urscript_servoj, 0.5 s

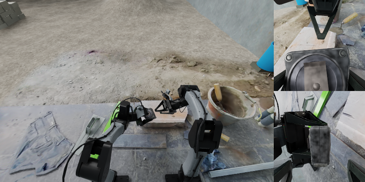R joints -5 110 100 -91 -56 -27, 340 -94 228, -4 83 -55, 26 -52 -81, 76. L joints -16 90 48 12 56 35, 339 -31 186, 26 -92 -28, -96 -22 -16, 68. Camera -46 44 868, 66 0 -75, -2 -100 -2
servoj([-0.0917, 1.9222, 1.7522, -1.5959, -0.9762, -0.4688]) # right
rq_move(57) # right
servoj([-0.2716, 1.5713, 0.8380, 0.2100, 0.9704, 0.6166]) # left
rq_move(78) # left

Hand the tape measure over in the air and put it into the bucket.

servoj([-0.0248, 1.8868, 1.6465, -1.4362, -0.9811, -0.3556]) # right
rq_move(56) # right
servoj([-0.2716, 1.5713, 0.8357, 0.2100, 0.9694, 0.6166]) # left
rq_move(184) # left
